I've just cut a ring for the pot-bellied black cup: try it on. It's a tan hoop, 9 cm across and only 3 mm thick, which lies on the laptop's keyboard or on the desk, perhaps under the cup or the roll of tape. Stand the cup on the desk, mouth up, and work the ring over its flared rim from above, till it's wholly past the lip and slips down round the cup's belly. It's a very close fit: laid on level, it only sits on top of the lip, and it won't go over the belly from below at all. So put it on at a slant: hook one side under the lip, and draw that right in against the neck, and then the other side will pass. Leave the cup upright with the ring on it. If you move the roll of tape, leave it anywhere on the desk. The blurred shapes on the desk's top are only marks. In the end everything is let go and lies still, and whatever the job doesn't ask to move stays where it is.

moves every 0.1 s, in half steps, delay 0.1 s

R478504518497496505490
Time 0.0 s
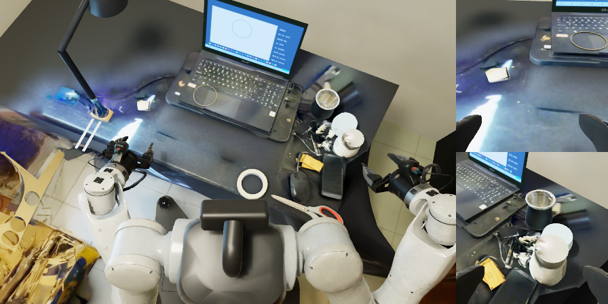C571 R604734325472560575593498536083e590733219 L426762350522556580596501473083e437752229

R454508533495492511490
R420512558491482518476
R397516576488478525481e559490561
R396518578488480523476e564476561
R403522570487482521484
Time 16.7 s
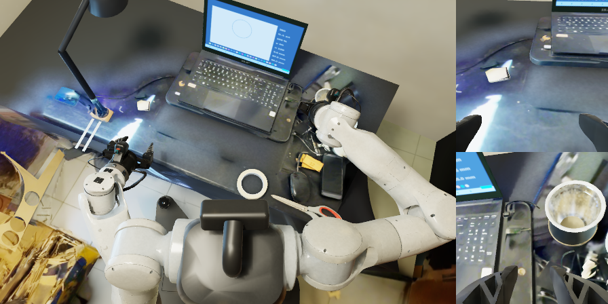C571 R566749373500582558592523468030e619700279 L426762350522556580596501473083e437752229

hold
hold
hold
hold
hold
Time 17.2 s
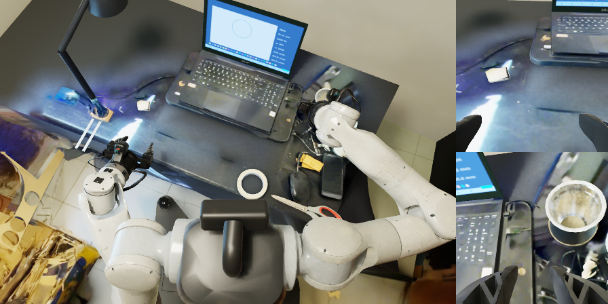C571 R566749373500582558592523468030e619700279 L426762350522556580596501473083e437752229

done
